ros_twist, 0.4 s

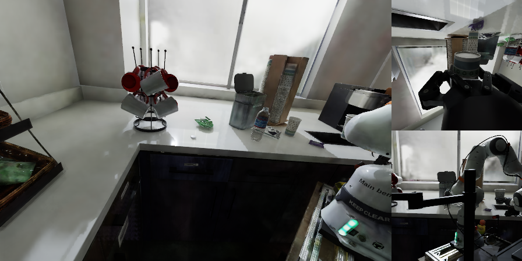R 472 85 135, 25 97 1, -97 25 3, 72. Camera -655 160 392, 68 60 -42, 70 -71 11

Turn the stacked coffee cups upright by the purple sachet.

twist: {linear: {x: -0.002, y: -0.013, z: -0.085}, angular: {x: 0.01, y: 0.01, z: 0.00}}
gripper: {position: 0.071}
